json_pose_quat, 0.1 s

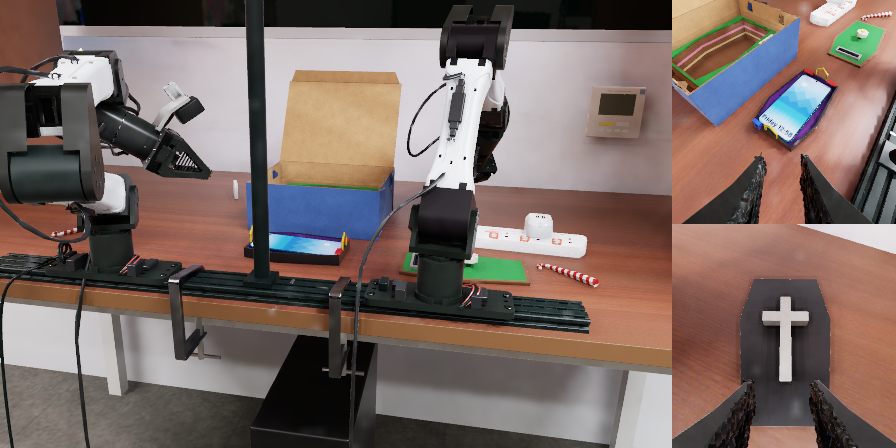R 538 -268 61, 65 27 -71, 39 -92 1, 33. L 114 145 157, 49 -69 -53, -82 -57 -1, 21. Camera -749 -257 367, 93 19 -31, 20 -98 1
{"right": {"position": [0.538, -0.268, 0.061], "rotation": [0.071, -0.907, -0.186, -0.372], "gripper": 0.033}, "left": {"position": [0.114, 0.145, 0.157], "rotation": [0.219, 0.775, -0.409, 0.430], "gripper": 0.021}}

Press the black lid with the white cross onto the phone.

{"right": {"position": [0.537, -0.268, 0.060], "rotation": [0.072, -0.907, -0.185, -0.372], "gripper": 0.032}, "left": {"rotation": [0.220, 0.775, -0.408, 0.429], "gripper": 0.022}}
